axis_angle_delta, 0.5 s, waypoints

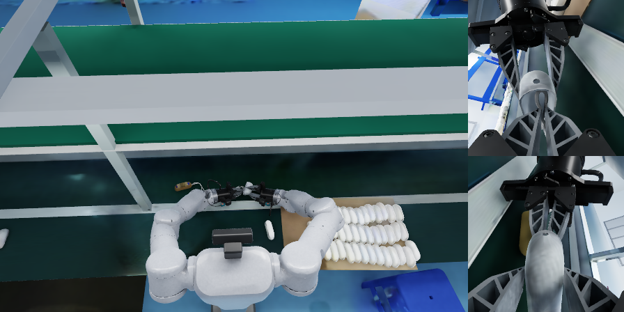R 484 -98 69, 43 85 -29, 46 7 88, 30. L 493 -71 60, 29 -93 -21, -42 7 -90, 3. Camera -173 9 1390, 55 -3 -83, -4 -100 0

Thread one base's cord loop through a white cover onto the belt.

right position: 0.0 0.0 0.1; rotation: -0.12 0.97 -0.22 0.7; gripper: 1.6
left position: -1.3 0.0 1.0; rotation: -0.63 -0.49 0.61 0.2; gripper: 0.0
